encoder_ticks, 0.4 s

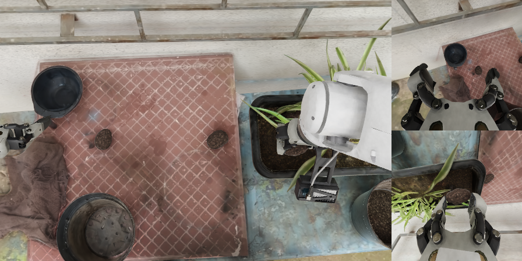R joints 49 -67 -67 -107 -102 -32 -27, 392 -203 196, 3 1 -100, 9 100 2, 53. L joints 87 -75 -111 -117 58 -25 -64, 461 348 230, 79 -21 -58, -25 -97 1, 120. Camera 222 1 935, 26 -1 -97, -2 -100 0
2608,1287,1288,835,885,1685,1737,53,3039,1192,780,722,2703,1769,1323,120

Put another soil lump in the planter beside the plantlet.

2547,1296,1252,848,842,1724,1762,39,3039,1192,780,722,2703,1769,1323,120
